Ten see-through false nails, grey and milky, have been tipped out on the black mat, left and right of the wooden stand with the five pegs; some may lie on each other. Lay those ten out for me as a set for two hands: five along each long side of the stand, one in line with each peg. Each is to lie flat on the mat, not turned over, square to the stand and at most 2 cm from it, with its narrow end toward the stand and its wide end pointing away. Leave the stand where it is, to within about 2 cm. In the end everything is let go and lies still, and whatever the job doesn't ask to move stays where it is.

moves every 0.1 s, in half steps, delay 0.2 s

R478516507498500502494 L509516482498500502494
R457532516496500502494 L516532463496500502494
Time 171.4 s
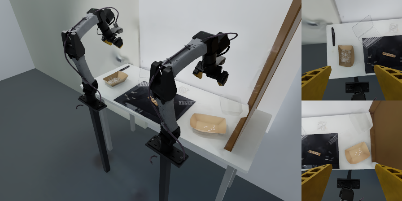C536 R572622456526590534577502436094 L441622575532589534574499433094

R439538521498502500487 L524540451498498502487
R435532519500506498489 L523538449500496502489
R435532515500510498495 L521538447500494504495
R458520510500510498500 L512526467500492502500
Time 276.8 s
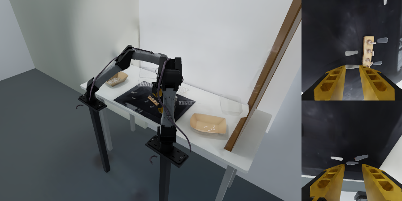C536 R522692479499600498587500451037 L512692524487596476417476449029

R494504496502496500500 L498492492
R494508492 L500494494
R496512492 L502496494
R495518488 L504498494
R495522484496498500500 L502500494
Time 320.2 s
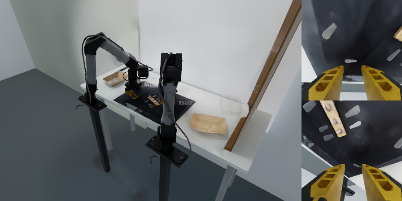C536 R523682492490599491598512519036 L470692524498600496585500448038

R523520441502536490500 L499496512506498500500
R520514451502530492500 L500496510506498500500
R514514469504530492500 L500496510506500500500
R511516481504530494500 L500496510506500500500
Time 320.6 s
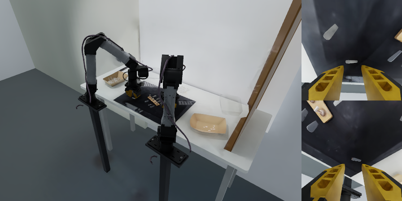C536 R526685483493600494600507504036 L469692525498600497586500448038

R509516484504528494500 L500496510506500500500
R507514484502526494500 L500496510506498500500
R507514484502524494500 L500496510506498500500
R507510486502522494500 L500496510
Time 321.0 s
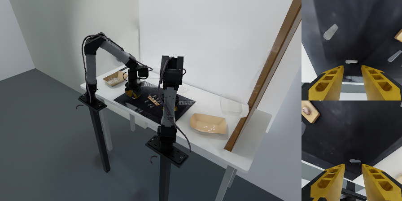C536 R527689482496600496600504493036 L469692525498600497586500448038

R507510484500516496500 L500496508
R505512486500512498500 L500496508
R505508486500508498500 L500496508
R503506484498508498500 L500496508
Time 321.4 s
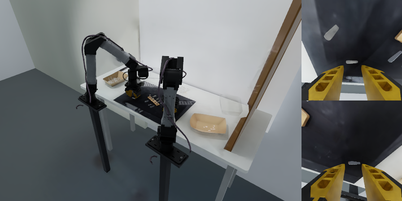C536 R528691482498600498599502486036 L469692525498600498586501448038

R503504484498508498500 L500496508
R505504486498506498500 L500496506
R503504486498506498500 L500496506
R503504486 L500496504
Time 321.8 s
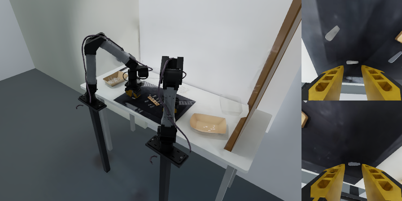C536 R528691482498600498599502484036 L469692525498600499586501449038

R503504486 L502496502
R503504486 L502496502
R503504486 L502496500
R503502488 L502496500
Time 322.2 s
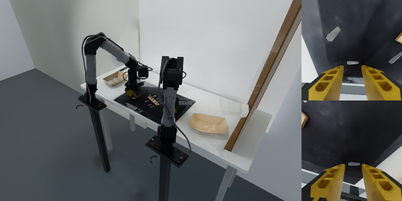C536 R528691481498600498599502484036 L469692526498600500586502449038

R504498494 L502496502
R502494498 L502496502
R502494500 L502496502
R502494500 L502496502
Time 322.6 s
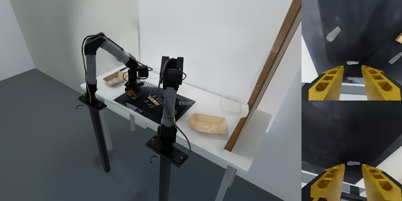C536 R528692480498600496598501483036 L469692526498600500586502449038

R502494500 L502496502
R502494500 L502496500
R502494500 L502496500
R502494500 L502496500
R500496500 L502496500
R500498500 L502496500
hold
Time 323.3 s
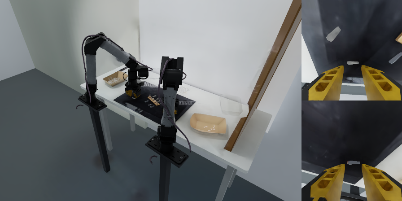C536 R528692480498600497598501483036 L469692526498600500586502449038

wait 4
R500506500 L502500506
R502512500 L504502508
R502516500498498500500 L504502506
R500520496 L504502506
